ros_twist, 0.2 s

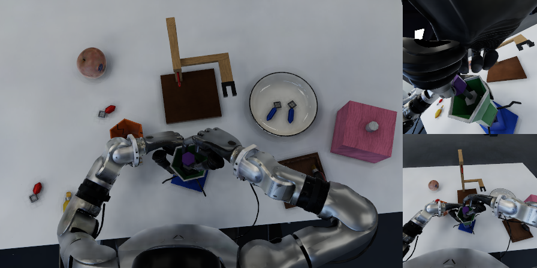R 222 -14 178, -32 63 -71, -88 -47 -2, 25, tips -12 -77 136, -11 -115 134, 0 -77 86, 15 -79 83, 27 -83 74. L 225 -4 90, -63 -59 -50, 68 -73 1, 53, tips -4 65 135, -6 132 132, 6 81 79, 21 84 75, 35 84 71. Camera 69 -38 956, 26 0 -97, -1 -100 0

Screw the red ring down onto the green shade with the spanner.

right_twist: {linear: {x: 0.003, y: -0.001, z: -0.002}, angular: {x: -0.01, y: 0.01, z: 0.00}}
right_gripper: {position: 0.046}
right_thumb: {thumb_x: -0.010, thumb_y: 0.031, thumb_z: 0.008}
right_index: {index_x: -0.012, index_y: -0.049, index_z: 0.005}
right_middle: {middle_x: 0.000, middle_y: 0.000, middle_z: 0.000}
right_ring: {ring_x: 0.000, ring_y: 0.000, ring_z: 0.000}
right_little: {little_x: 0.000, little_y: 0.000, little_z: 0.000}
left_twist: {linear: {x: 0.000, y: 0.000, z: 0.000}, angular: {x: 0.00, y: 0.00, z: 0.00}}
left_gripper: {position: 0.043}
left_thumb: {thumb_x: 0.000, thumb_y: 0.000, thumb_z: 0.000}
left_index: {index_x: 0.000, index_y: 0.000, index_z: 0.000}
left_middle: {middle_x: 0.000, middle_y: 0.000, middle_z: 0.000}
left_ring: {ring_x: 0.000, ring_y: 0.000, ring_z: 0.000}
left_little: {little_x: 0.000, little_y: 0.000, little_z: 0.000}
